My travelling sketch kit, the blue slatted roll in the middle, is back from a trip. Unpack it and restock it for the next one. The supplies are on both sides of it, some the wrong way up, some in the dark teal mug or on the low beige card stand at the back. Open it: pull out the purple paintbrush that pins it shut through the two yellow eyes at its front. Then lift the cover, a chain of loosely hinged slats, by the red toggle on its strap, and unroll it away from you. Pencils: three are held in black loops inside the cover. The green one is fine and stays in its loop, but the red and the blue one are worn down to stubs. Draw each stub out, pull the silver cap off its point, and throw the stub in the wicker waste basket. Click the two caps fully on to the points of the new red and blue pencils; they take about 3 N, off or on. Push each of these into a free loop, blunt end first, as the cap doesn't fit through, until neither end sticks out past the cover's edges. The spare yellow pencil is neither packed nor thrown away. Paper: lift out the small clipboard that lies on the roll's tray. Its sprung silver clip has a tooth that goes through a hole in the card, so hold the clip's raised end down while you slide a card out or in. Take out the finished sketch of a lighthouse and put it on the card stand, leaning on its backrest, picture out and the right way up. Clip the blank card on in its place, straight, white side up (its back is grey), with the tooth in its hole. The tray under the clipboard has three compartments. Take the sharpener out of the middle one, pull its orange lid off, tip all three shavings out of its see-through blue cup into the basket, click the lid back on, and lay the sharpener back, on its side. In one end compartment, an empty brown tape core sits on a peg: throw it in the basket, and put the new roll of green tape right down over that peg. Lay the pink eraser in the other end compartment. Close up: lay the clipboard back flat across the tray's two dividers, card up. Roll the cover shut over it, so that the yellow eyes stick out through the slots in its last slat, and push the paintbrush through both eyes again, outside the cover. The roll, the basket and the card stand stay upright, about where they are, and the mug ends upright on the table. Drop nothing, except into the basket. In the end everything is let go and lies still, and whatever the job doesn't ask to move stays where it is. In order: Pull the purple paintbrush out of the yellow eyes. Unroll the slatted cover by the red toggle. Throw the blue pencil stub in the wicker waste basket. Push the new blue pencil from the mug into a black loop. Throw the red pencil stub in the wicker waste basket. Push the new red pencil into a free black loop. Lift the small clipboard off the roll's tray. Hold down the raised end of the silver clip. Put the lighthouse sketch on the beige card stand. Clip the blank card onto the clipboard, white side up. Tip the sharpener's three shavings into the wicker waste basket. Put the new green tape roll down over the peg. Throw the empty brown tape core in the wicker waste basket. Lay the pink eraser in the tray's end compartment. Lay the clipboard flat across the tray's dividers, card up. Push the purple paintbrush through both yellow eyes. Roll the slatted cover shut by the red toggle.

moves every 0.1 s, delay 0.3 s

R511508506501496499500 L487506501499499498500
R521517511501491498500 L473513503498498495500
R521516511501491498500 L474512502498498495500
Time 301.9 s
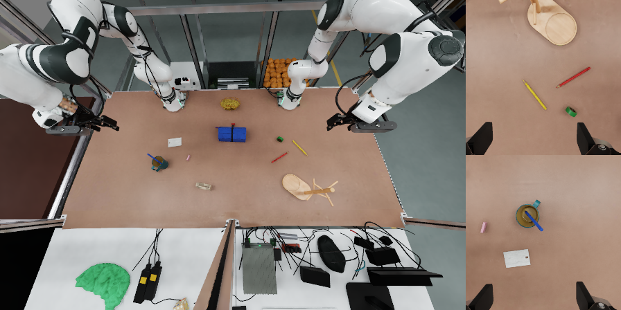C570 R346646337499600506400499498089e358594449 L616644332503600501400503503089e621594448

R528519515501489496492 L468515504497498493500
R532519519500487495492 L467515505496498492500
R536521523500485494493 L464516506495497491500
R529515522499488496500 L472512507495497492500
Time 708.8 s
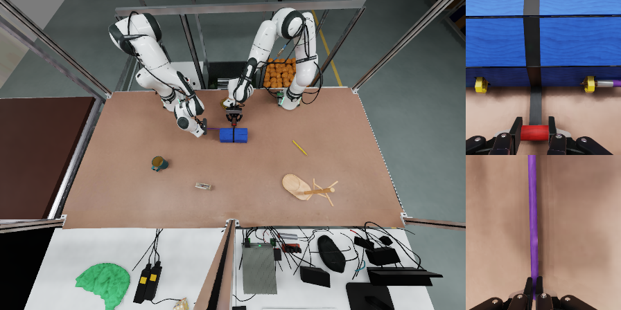C570 R426754403505590543496543410007e385601440 L496757411497586449400500506032e567614474

R539503498
R538502498
R530502499
R524501499
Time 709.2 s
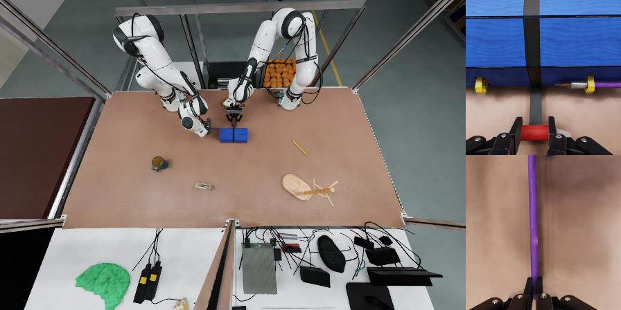C570 R436755403506590543496543410007e389603439 L496757410497586449400500506032e567614474

R520501499
R517500500
R516500500500500500493
R512500500
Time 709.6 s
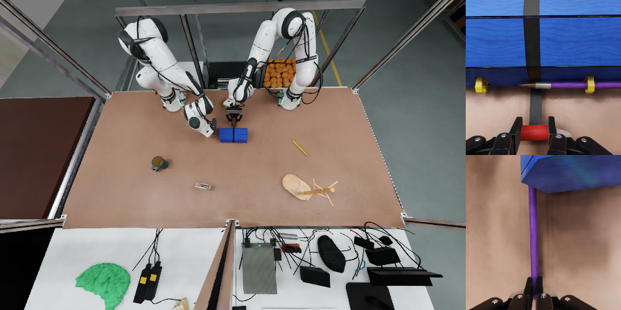C570 R444755402506590542496543410007e393605438 L496757410497586449400500506032e567614474

R511500500
R510500500
R511500501
R512500501
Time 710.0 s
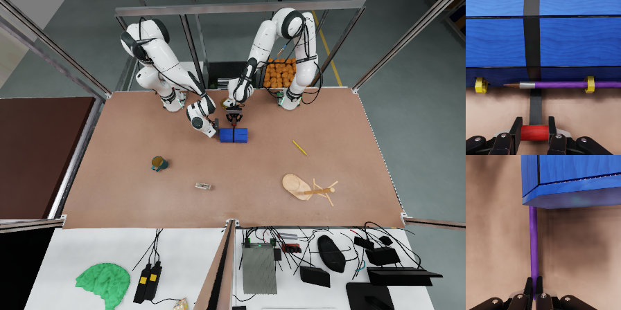C570 R448755402506590542497543410007e394606438 L496757410497586449400500506032e567614474

R509500501
R506500501
R503500501
R502499501
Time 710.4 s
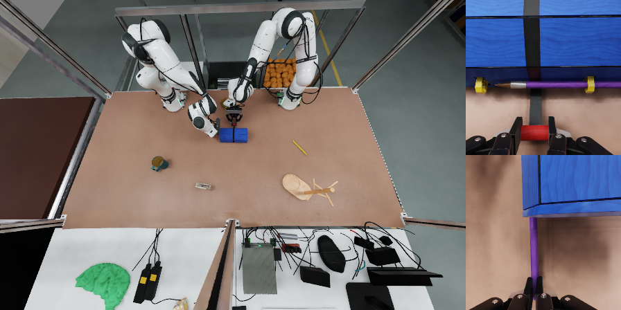C570 R450755402506591542497542409007e395607438 L496757410497586449400500506032e567614474

hold
hold
hold
hold
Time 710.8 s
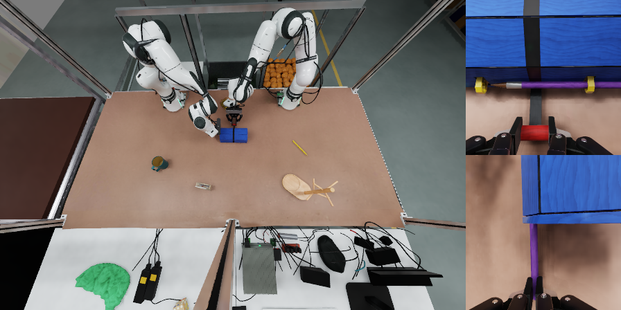C570 R451755402506590542496543410007e395607438 L496757410497586449400500506032e567614474

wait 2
R501500499
R504500499
R506500499
R507500499
R507500499
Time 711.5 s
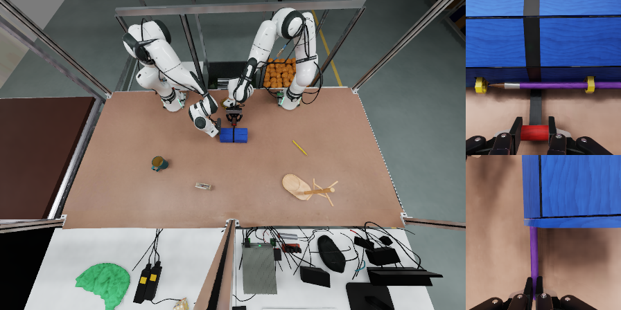C570 R452755402506590543496543410007e396607438 L496757410497586449400500506032e567614474

R507500500
R507500500
R508499500
R506499500
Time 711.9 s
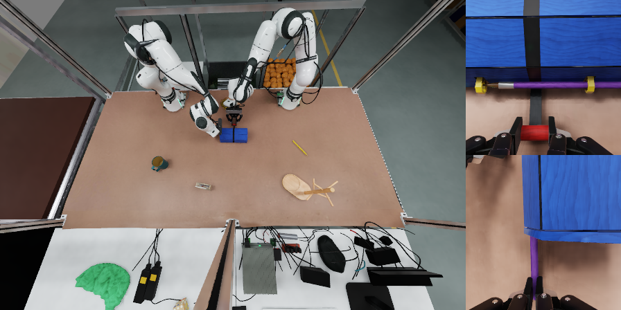C570 R454755402506590543496543410007e396608437 L496757410497586449400500506032e567614474

R504499500
R502500500
hold
hold
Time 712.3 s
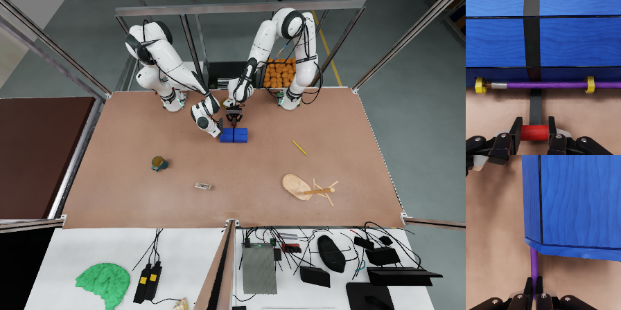C570 R455755402506590542496543410007e397608437 L496757410497586449400500506032e567614474

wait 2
R505500499500500501493
R510501499
R509501499
R510501499
R509501499
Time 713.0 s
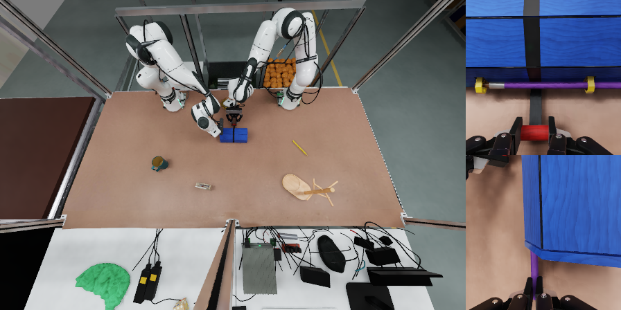C570 R456755402506590543496543410007e397608437 L496757410497586449400500506032e567614474

R511500498
R513500498
R516500498
R515501498
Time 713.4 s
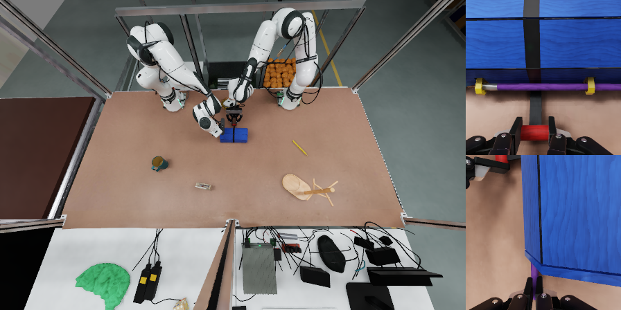C570 R458755402506590543496544410007e399609437 L497757410497586449400500505032e567614474

R511501498
R506501498
R502501498
R499500498
